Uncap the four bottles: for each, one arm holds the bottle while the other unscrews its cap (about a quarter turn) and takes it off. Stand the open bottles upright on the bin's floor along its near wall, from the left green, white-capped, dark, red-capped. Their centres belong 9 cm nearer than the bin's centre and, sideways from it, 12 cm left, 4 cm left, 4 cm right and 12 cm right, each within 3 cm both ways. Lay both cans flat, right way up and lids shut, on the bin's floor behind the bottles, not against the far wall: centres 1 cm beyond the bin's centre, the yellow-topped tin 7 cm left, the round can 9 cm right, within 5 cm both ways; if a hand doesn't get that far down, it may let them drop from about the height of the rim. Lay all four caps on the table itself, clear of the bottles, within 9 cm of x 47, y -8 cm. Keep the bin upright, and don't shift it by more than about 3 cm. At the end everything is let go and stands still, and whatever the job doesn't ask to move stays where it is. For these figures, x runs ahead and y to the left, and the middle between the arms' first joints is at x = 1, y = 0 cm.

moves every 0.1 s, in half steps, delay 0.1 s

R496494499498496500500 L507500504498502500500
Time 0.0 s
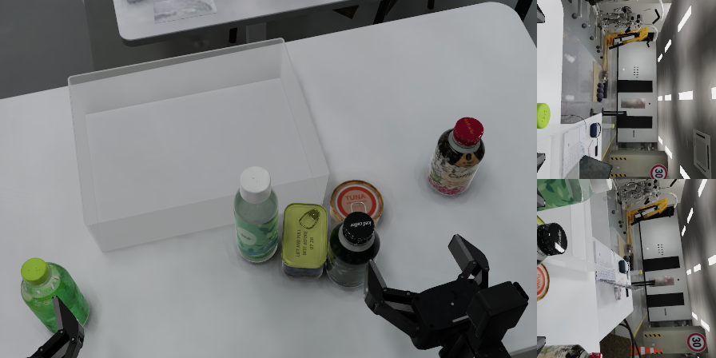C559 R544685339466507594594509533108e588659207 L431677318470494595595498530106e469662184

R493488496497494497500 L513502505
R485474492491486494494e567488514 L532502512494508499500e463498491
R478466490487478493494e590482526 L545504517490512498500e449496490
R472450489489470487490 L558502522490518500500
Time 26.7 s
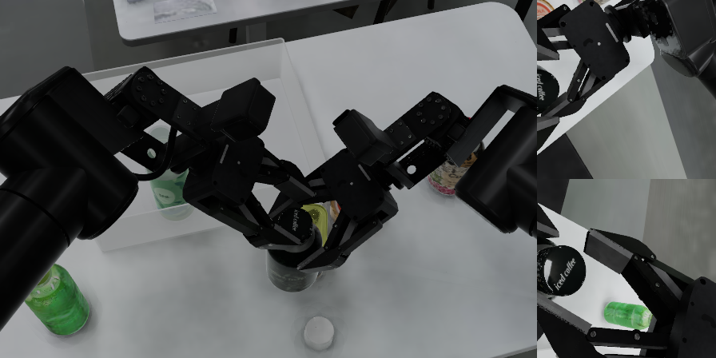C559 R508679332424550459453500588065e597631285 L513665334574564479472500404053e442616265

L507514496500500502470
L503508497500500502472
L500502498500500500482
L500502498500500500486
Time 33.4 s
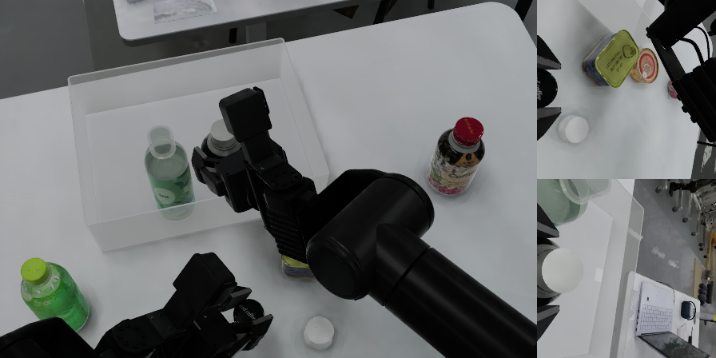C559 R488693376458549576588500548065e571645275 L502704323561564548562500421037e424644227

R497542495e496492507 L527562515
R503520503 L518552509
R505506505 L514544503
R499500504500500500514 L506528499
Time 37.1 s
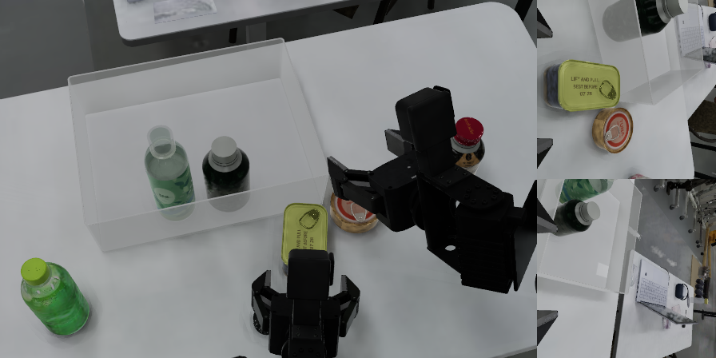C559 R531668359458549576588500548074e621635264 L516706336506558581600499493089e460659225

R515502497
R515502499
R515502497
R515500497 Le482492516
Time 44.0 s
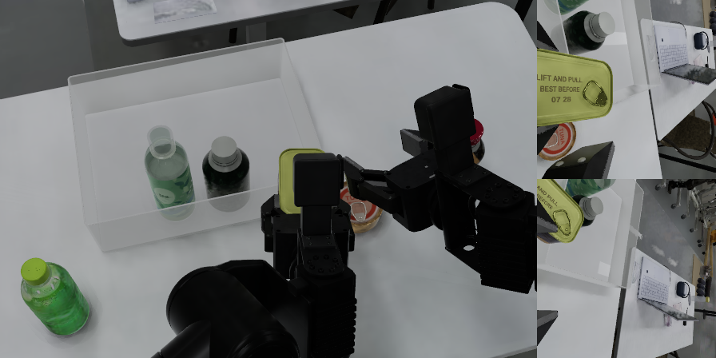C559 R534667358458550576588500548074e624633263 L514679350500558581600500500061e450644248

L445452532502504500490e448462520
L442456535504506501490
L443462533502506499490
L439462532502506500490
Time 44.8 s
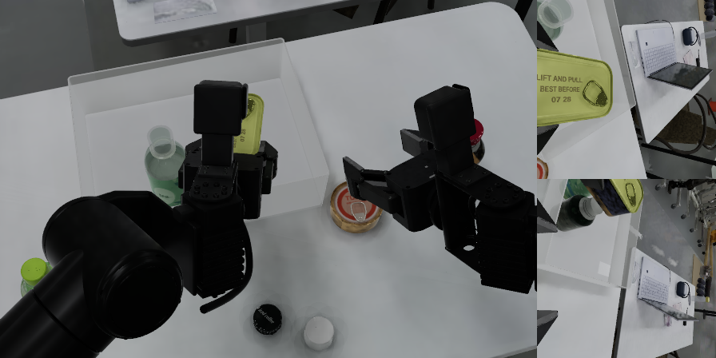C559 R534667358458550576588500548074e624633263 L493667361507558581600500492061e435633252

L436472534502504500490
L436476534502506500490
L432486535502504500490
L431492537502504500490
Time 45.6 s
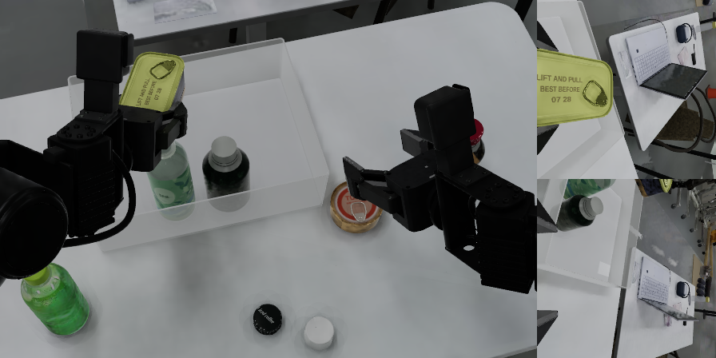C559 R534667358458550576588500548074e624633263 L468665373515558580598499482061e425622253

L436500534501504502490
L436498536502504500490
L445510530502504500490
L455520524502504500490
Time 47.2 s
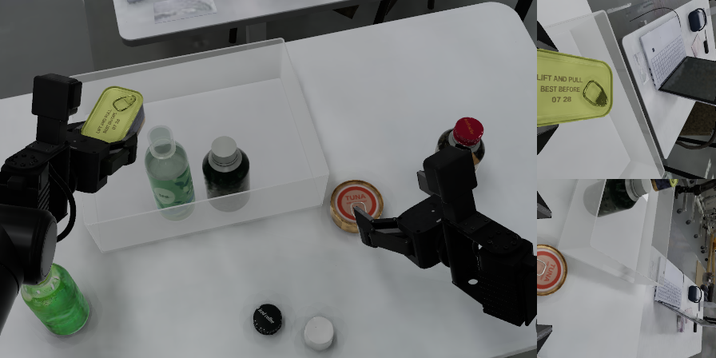C559 R541694359455550574585500552095e622638258 L450695384524558578596500471061e447624263

R500540500500496500506 L505494503
R499544498 L505494503
R498524500 L504498501
R497520497500498502505 L504500501500500500521
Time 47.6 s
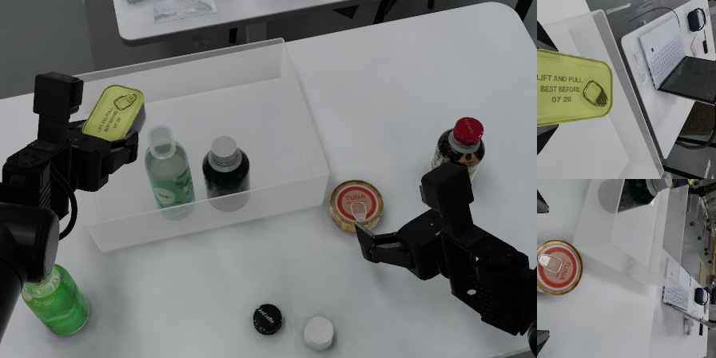C559 R542702358454550573585499553101e620641257 L450695385524558578596500471061e448624264

R496520499500498502505 L506498501500500500521
R497522497 L504498501500500500517
R495516497 L504500501500500500505
R497514497
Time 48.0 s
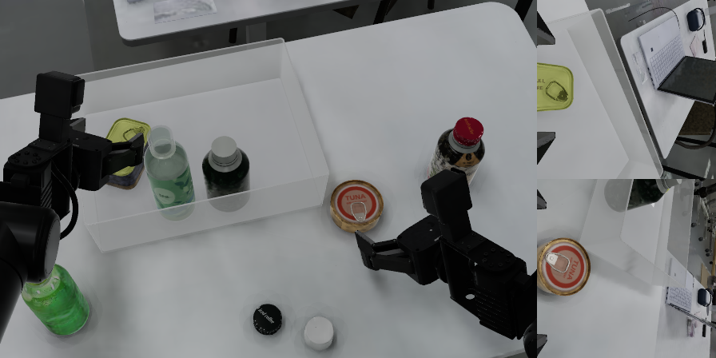C559 R543706359454550573584500554106e619642257 L450695385524558578596500471080e448624264

R497512497
R495512497 L506498501
R494514499502498500500 L506498501
R494512499 L504498501
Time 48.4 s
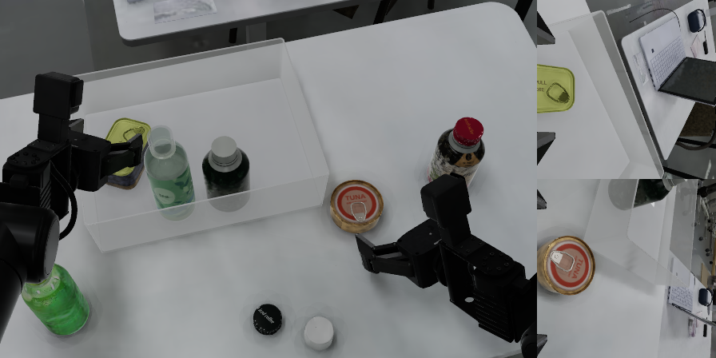C559 R543709359453550573584499554106e618643257 L450695385523558578596500471080e448624264

R495508497
R494500499
R494500499
R494500499
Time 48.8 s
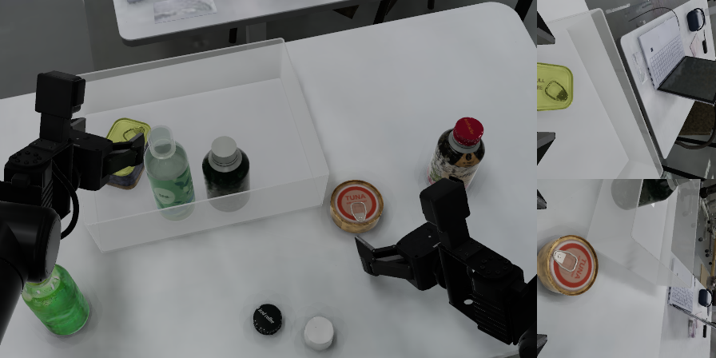C559 R543710358453550573584499554106e617643257 L451695385524558578596500471080e447624264

R494500499
R494500499
R494498499
R496498499
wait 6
R490504506 L499496496
R485510513 L498490489
R474518529 L494478476
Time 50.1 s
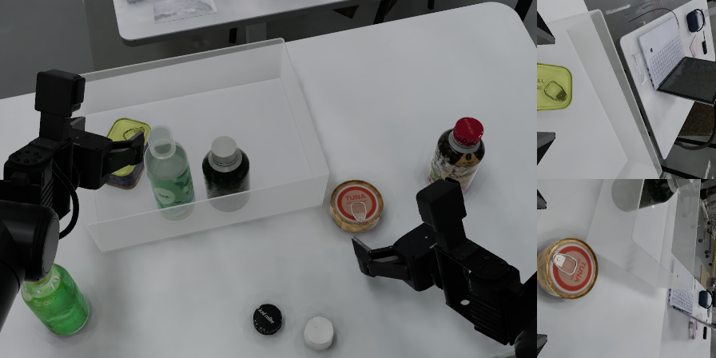C559 R541711359453550573584500555106e614644258 L450693384523558578596500472080e442624261

R467524541 L492468467
R467524543500500502495 L487456460
R469522542500500502495 L490450454
R480514530500500500482 L489446454
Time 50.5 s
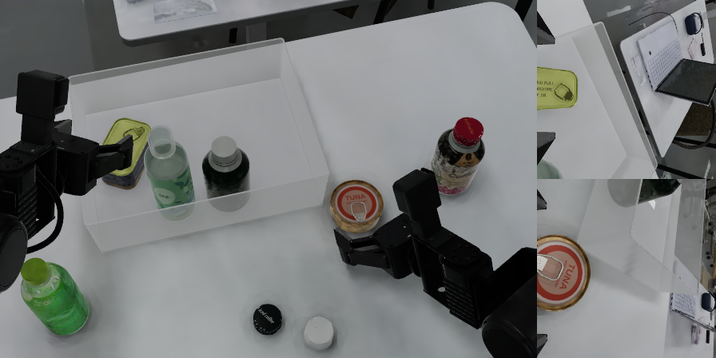C559 R536717366453550572584500555102e606647262 L448685377523558578596500472080e426624252

R485506519500500500484 L489448454
R495500511500500500464 L489452460
R499498506500500500472 L490458465
R501500502500500500482 L494472476
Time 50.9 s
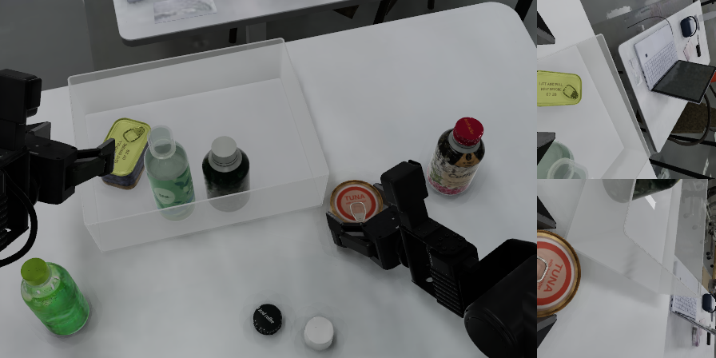C559 R533717369452550572583500555078e601648264 L446676369523558578596500471080e416621245

R503500503500502500486 L496482485
R503492503500502500486 L500494492
R502486500500500500486
R510474494
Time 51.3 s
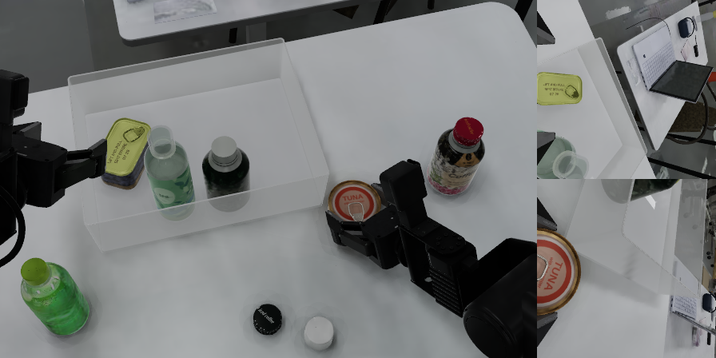C559 R533716368452550572583500555076e602647264 L445672366523558578596500471080e413620242

R520468486
R527464476
R533464467
R526454471500504498490
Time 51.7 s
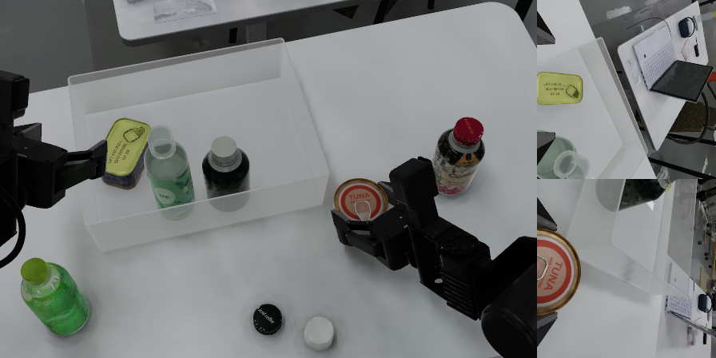C559 R535710365452550572583501555076e609645262 L445672366524558578596500471080e413620242

R517442480500506498490
R499430498502506500490
R491430510502508500490
R487436513502506500490
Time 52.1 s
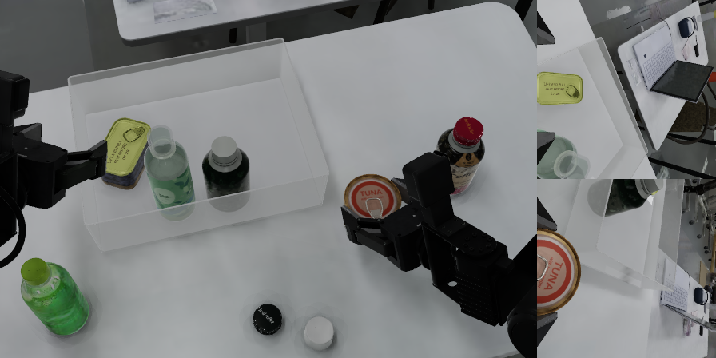C559 R536697361456551574586500551076e616642260 L445672366524558578596500471080e413620242

R477438525502506500490
R471446534500508498490e468508521
R473458526e472510514
R473478528503504505490
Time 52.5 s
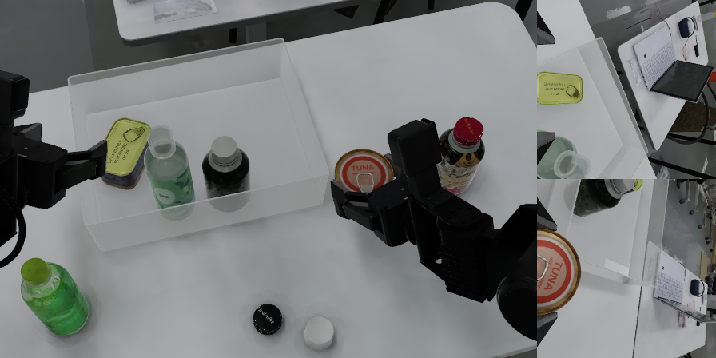C559 R532689365460551576588499547076e613642263 L445672366524558578596500471080e413620242

R477498536
R475498535502504500490
R480496530502504500490
R486500525
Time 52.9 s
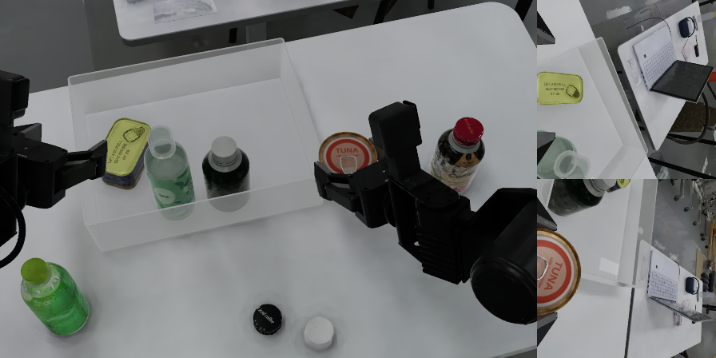C559 R527688371461550577589500545076e607644266 L445672366524558578596500471080e413620242

R490502522500504500490
R491500518
R492500517
R495500513
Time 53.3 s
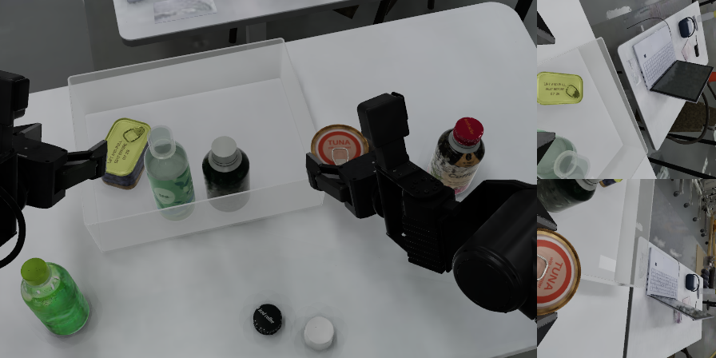C559 R526690374463550578590500544076e603644268 L445672366524558578596500471080e413620242

R495498513
R494498515
R495498513
R498496510
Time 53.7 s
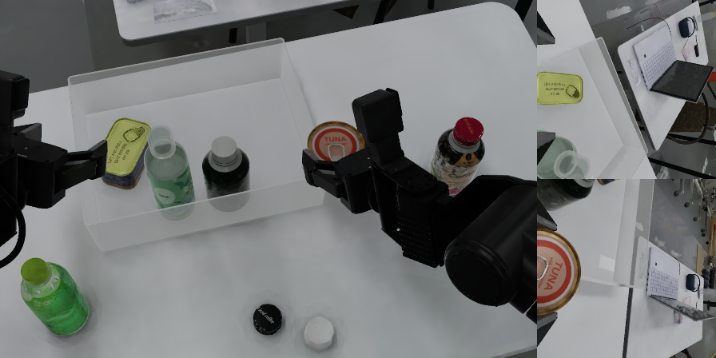C559 R525690376463550578590500543076e601644270 L445672366524558578596500471080e413620242

R501496506
R501496504
R501496504
R501496504
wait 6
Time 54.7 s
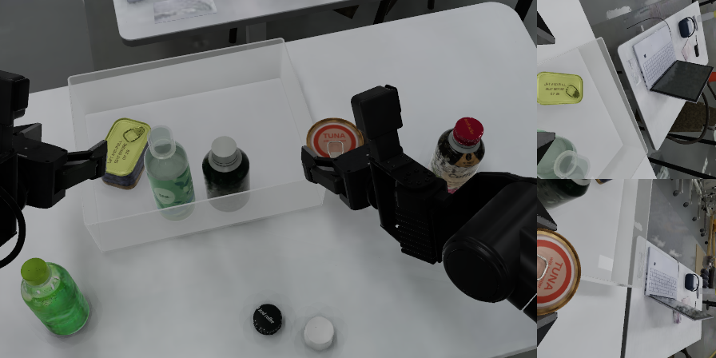C559 R525690377463550578590500543076e600644270 L445672366524558578596500471080e413620241

R495498505 L498502491
R490498508 L496506485502500499500
R475498519 L490512465504500499500
R465498526 L486520449504500499500
R453494534500496500490 L483526436504500499500
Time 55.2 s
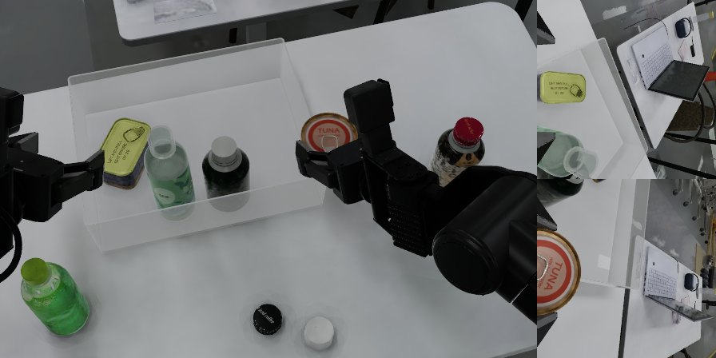C559 R522690380463550578590500543076e596643272 L444673362524555580596500471080e410621237

R447492539 L484528432505500497500
R446490543500496502490 L484530428503500497506
R444488544500494502490 L483530428502500499506
R448490545 L482528430504500499505
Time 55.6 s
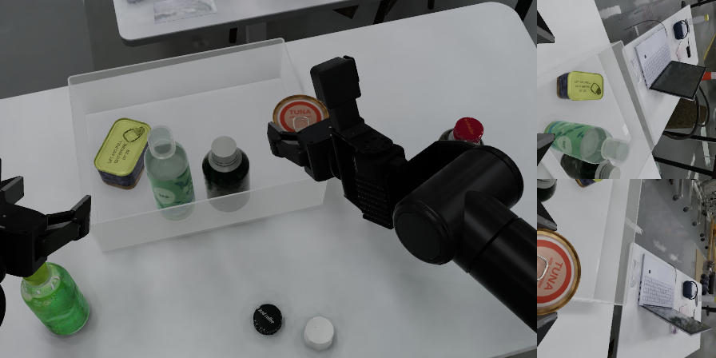C559 R512689388460550577589500546076e585641279 L441677349525551582596500471083e404622224

R446490543502496500490 L482530430504500499500
R450502535 L483532428504500499500
R459512533 L483532426504500499500
R472522522 L484532430
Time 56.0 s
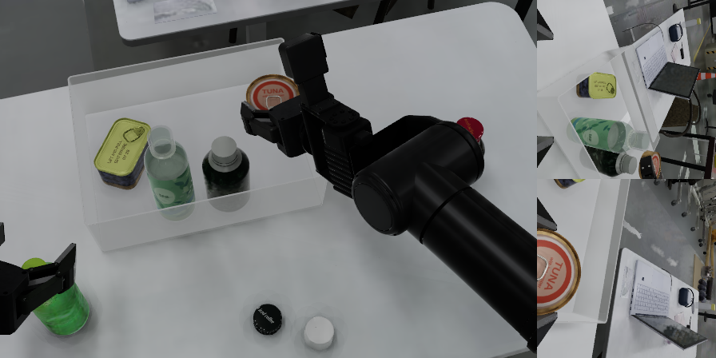C559 R503691397458550576588500548076e570634285 L437682334526546585596500471086e400620211

R480520514 L488530439500500498500
R490520508 L491522453502500499500e496500464
R493512504 L493522459502500500505e499502471
R493506502 L493514469502498499505
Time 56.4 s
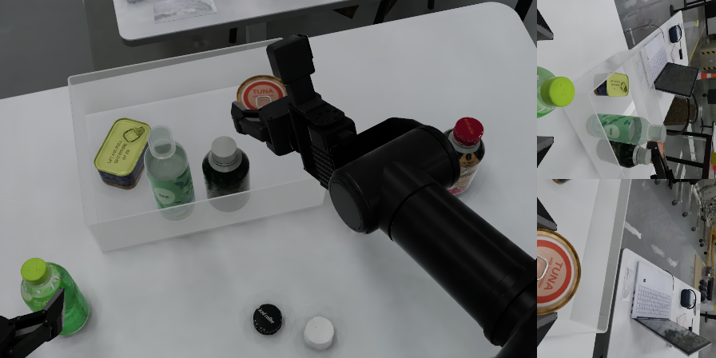C559 R501694399458550576588500548076e561630287 L435685325526544586596500471087e398619204

R496506501 L494512474
R498504500 L495512478
R498504500 L496510481
Re482484506 L497508485
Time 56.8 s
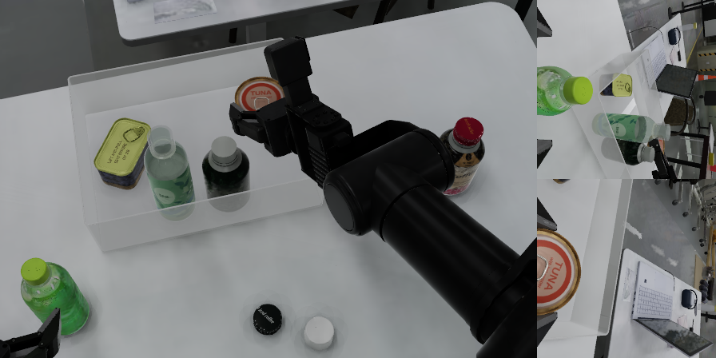C559 R500695399458550576588500548076e557628287 L434687320526543587596500471091e398618201

L497508485
R507498506501496494490e493490504 L496508485502502500500
R509500506e493494502 L496508485
R501498502500500500523 L495510488
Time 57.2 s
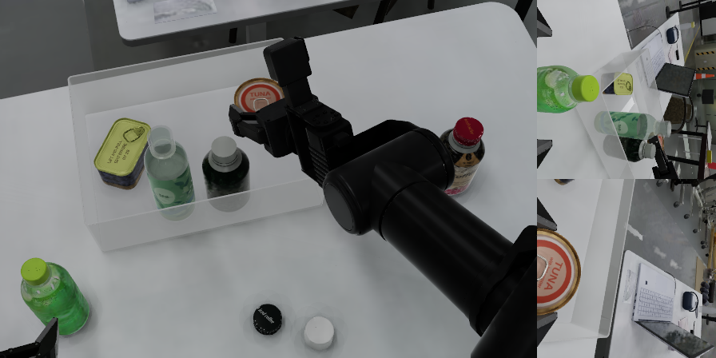C559 R500695399458550576587499549076e555626288 L434687318527542587596500471091e398618200

R497502497499502504523 L497506495
R501508496498500500518 L499504498
R501508496498500500506 L499504498
R500504498 L499504498
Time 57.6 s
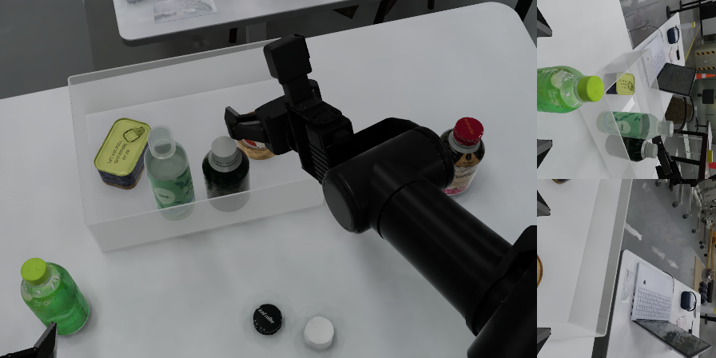C559 R500695400458550576587500549098e555626288 L434688317527542587596500471091e398617200

R500504498
R502504499
R502504499
R502504499
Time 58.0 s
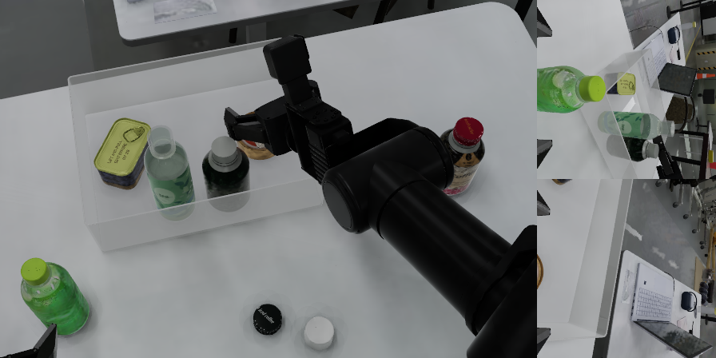C559 R499695399457550576587500549098e555626288 L433689317527542587596500471091e398617200

R502504499
R502504499
R502504499
R502504499
R502504499
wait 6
R503494497 L504504509
R506490491 L506508518
R517478480 L515514539500500498496
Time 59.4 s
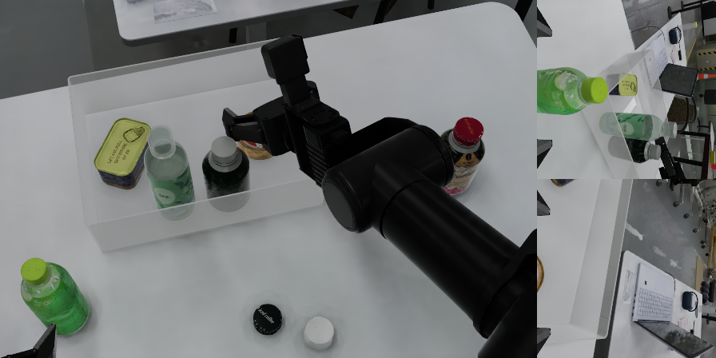C559 R499694398458550576587500549098e562629287 L434690318526543586596500471091e399619201

R524472471 L520518554
R529460464 L521516557502500499494
R530456460 L518512554
R530452460 L511508538502498500483
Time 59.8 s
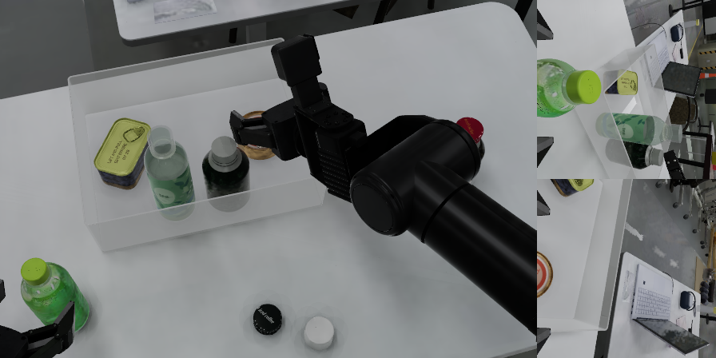C559 R503686391458550575587500549098e579635284 L437695327527543586596500471085e402625207

R530452460 L508502525502498500485
R524452459500498500500 L503498513500500500465
R519454455500496500500 L502496507500500498473
R505460452500490498496 L501494504502500499483
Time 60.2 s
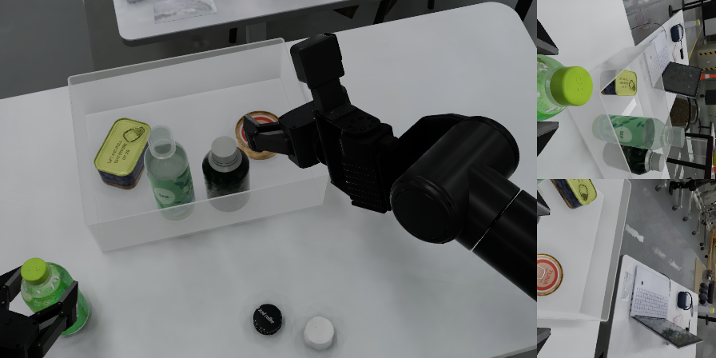C559 R507678383457551575587500550098e590636282 L438696330526543586596500471062e404628209

R494466449499484498500 L501496504502500499486
R485470445497478497491 L503488505500500500486
R479472443497476497493 L505480505500500500486
R474472444499476498491 L513468505
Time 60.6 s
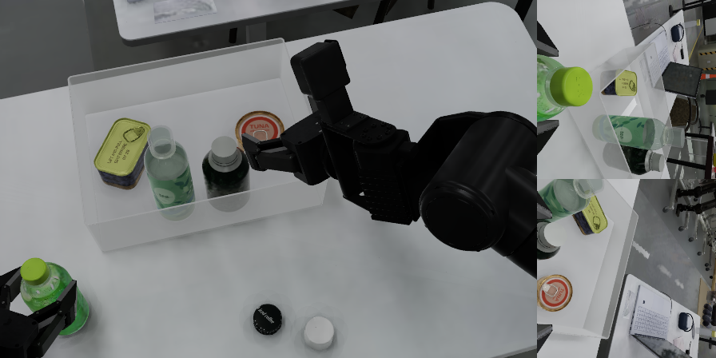C559 R505672371449553567580500561092e598635281 L438695330526543586596500471060e403627209

R472470444499476498494 L521456507502502499490
R472472444499476498491 L539450507504508499490
R472470446499476496493 L550450508504510499490
R472470444497474495491 L562456507504510499490
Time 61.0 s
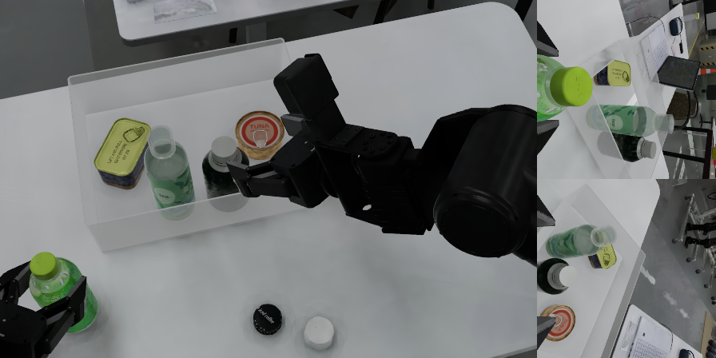C559 R498667357438557554566500575081e602632282 L445689329530544585594500467060e402625209

R472468446499474498494 L566460508502510499490
R474468446501476496491 L571462505502512499490
R472470444499476496494 L573460505504512499490
R471468443499476496491 L573462505502510499490e510514511
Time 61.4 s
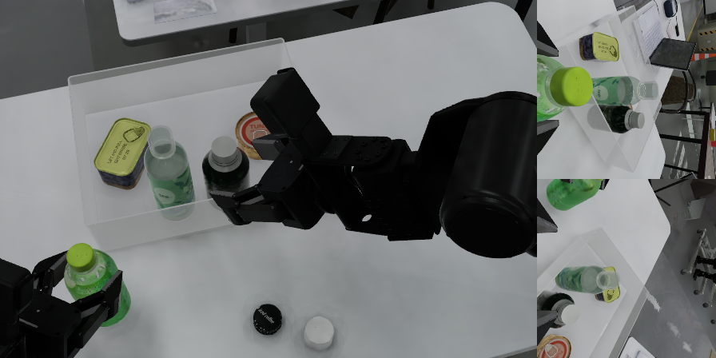C559 R493663346432560542553500585073e603629283 L456684329535544583592500461060e402625211

R470468445499476496494 L573462505502510499490e511516513
R481478469500484498500 L546468507505506497490
R482480473502486500493 L538474505503506497490
R480482464500484498494 L542472506502508499490
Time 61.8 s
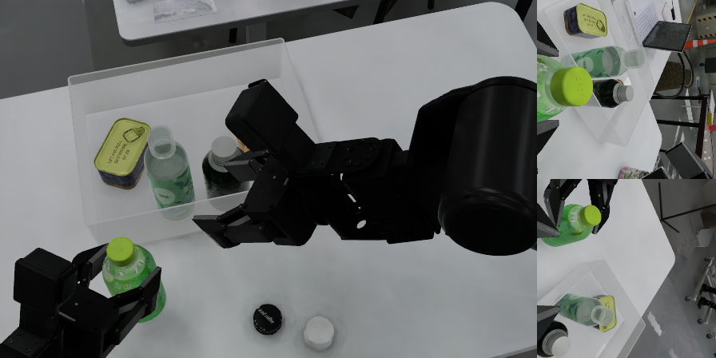C559 R488658335427562530539501592064e602625286 L467681329540544580589500455060e404627213

R481480467500486498500 L550468506504508499490
R486484482500492500500 L532476506
R488488483500492500495 L525480506502504499490
R488488481500490498495 L523480506
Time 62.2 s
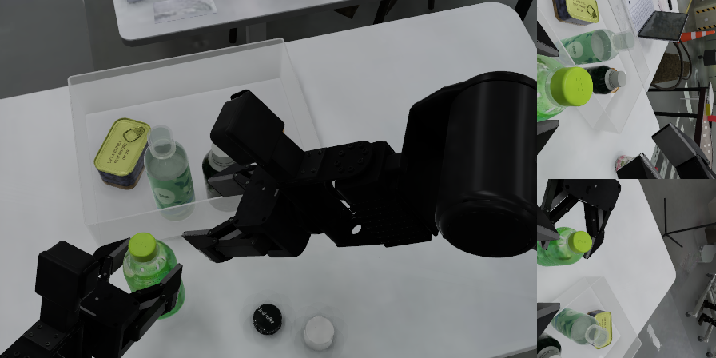C559 R486656330427563525532500595059e602624287 L473678329543544579588500452060e405628215

R486486482500492498500 L528478505503504497490
R487486487500494500500 L524482504
R489488487500494500500 L522484503502504499490
R492492490 L520484503
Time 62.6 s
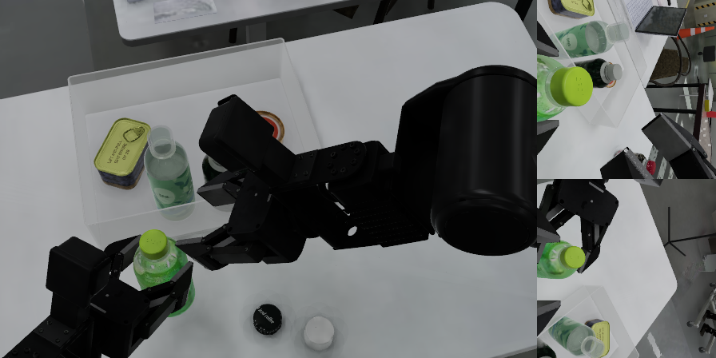C559 R485655327426564521528500596057e601623288 L476676329545543578587500451060e405628216

R490490489502494500500 L519482505
R491490487502494500500 L519482505
R492490490500496500500 L517484504502504499490
R493494494 L514486503
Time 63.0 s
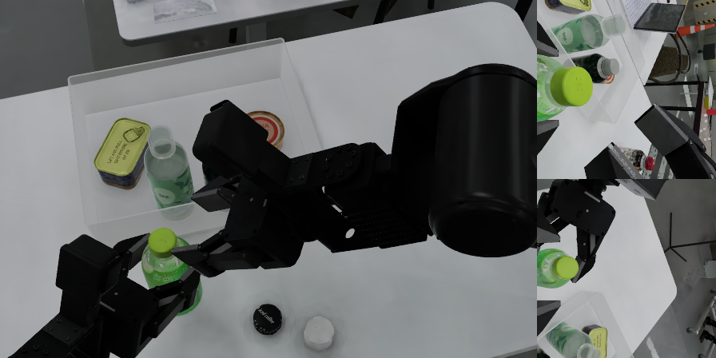C559 R484654325426565519525500597057e600622289 L479675329546543578586500449060e405628217

R494494499 L507488504
R496494501 L505488505
R498494501 L505488505
R498494501 L505490503
R497496503 L505490503
R497496503 L505490503
R497494503 L505490503
R497494503 L505490503
R498496501 L505490503
R498496501 L503492505
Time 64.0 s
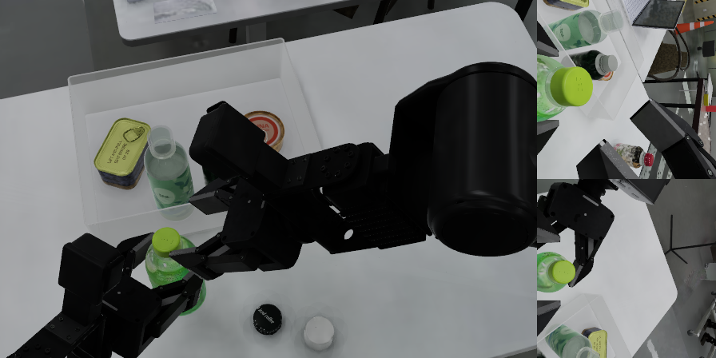C559 R484654324426565518524500597057e600622289 L479675329546543577586500449060e406628217

R498496501 L501494504
R498496501 L500496502
R498496501
R498496501
R498496501
hold
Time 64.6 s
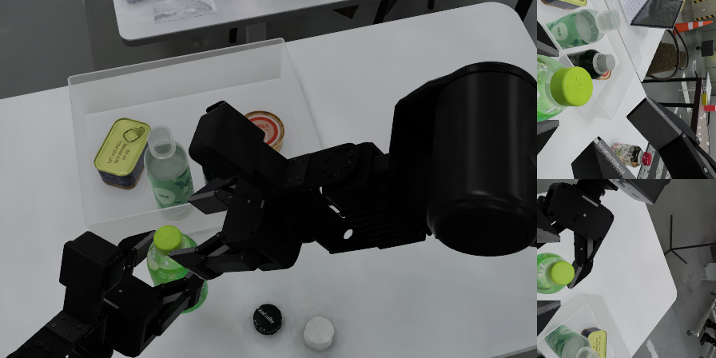C559 R483653324426565518524500597057e600622289 L480674329547543577586500448060e406628217

hold
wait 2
R491508504
R480516507
R468528507500498500490
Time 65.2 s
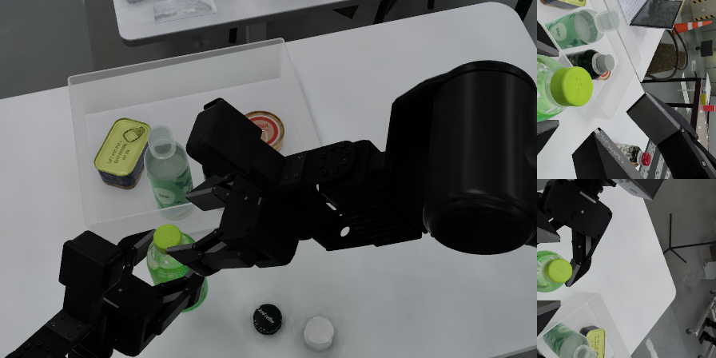C559 R482655326426564519525500597057e598623290 L480674329547542578586500448060e406628217

R463532508500498500490
R472524504500498500493
R481514502500500500494
R485512503500500500495
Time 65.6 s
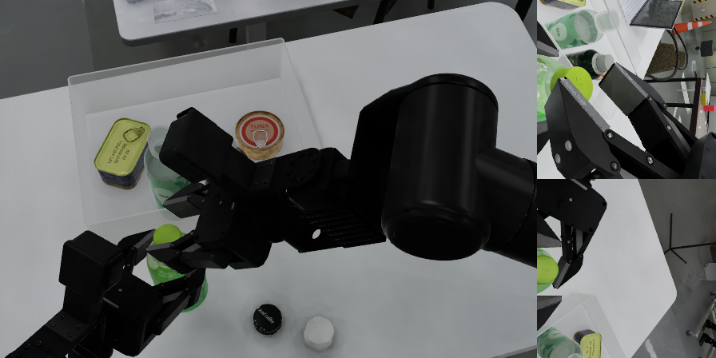C559 R476659327426564519524500597046e593624290 L480674329547542578586500448060e406628217

R490510500500500500470
R497504497498500500472
R500502498498500500482
R502502500500500500487
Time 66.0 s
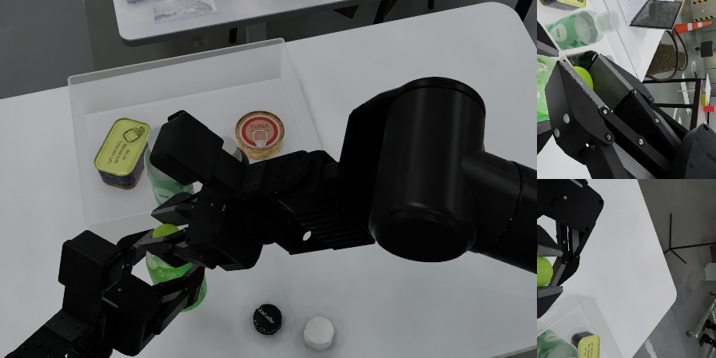C559 R475660327426564518524500597030e592624290 L479674329546542578586500449060e405628217

R502502500500500500487
R502502500500500500487
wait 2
R502504500500490500490 L502500499500508500490
R502502499500482500490 L504500499500518500490
R502500500500472498490 L504498499500528500490
R500500500500464498490 L502498500500536500490
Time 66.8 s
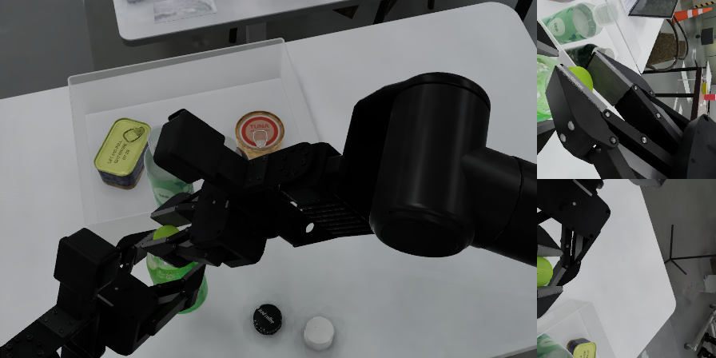C559 R475660326424564508511501599030e593621292 L480674329556543571579500438060e405627218

R502498500502462500490 L502496500502538500490
R501500502502462500490 L503496503502538500490
R503502503500464498490 L503498503500538498490
R501502504502464499490 L501498504500538498490
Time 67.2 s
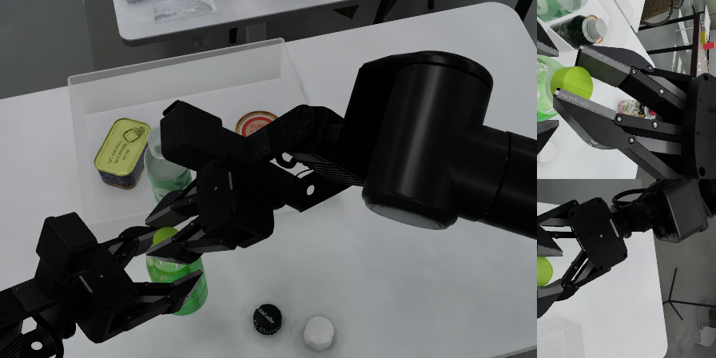C559 R475660325424564485481501598029e591616295 L481674328575542551557499418060e406625223

R501502504502462499490 L501498504502536500490
R501502504500464498490 L501500504502536500490
R501502504500464498490 L501500504500538500490
R501504504502464499490 L499500504500536500490
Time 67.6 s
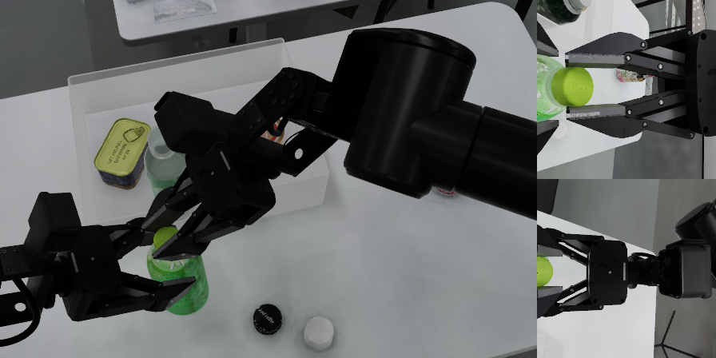C559 R475660324431564466456501590029e586613297 L481674327585542530534500406060e409626230

R499504506502472499490 L499498506500528500490
R499506506500480498490 L501498506500522500490
R501500504500490498490 L501498506502510500490
R501494504 L502498507
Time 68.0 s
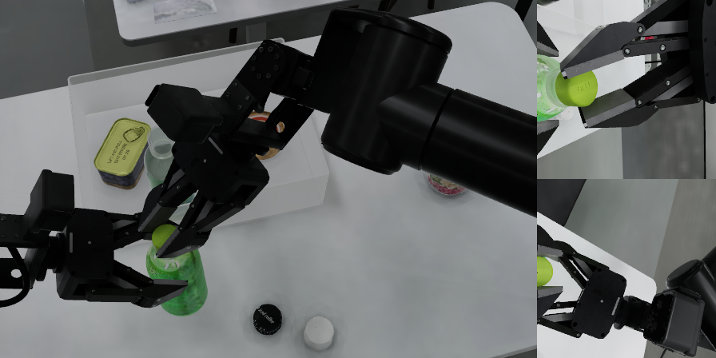C559 R475659324438563453440500580029e578611298 L481674327590543513515499401060e414626238

R501488502 L501498502
R501486502
R500486502
R500484502
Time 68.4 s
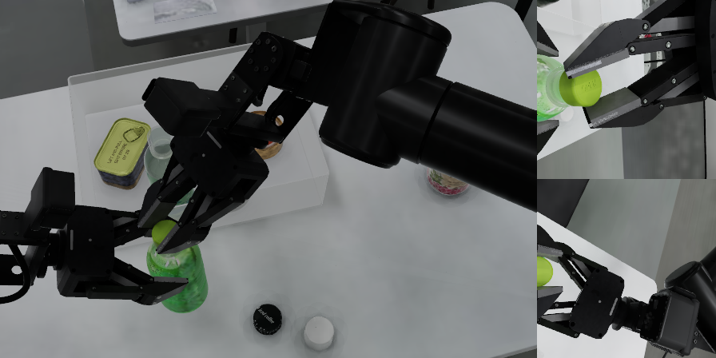C559 R475657325439564453439500579029e578610298 L481674327590542513514500401060e414626238

R500482500
R502488500
R502496500
hold
